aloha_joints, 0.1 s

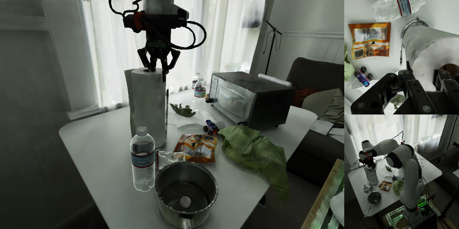R joints 16 9 2 -112 -1 121 75, 561 177 275, -2 0 -100, 82 57 -2, 31. Camera 105 493 419, 69 -57 -45, -63 -78 3
[0.273, 0.163, 0.032, -1.956, -0.021, 2.114, 1.301, 0.35]

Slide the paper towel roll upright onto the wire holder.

[0.269, 0.159, 0.036, -1.961, -0.021, 2.112, 1.301, 0.00]
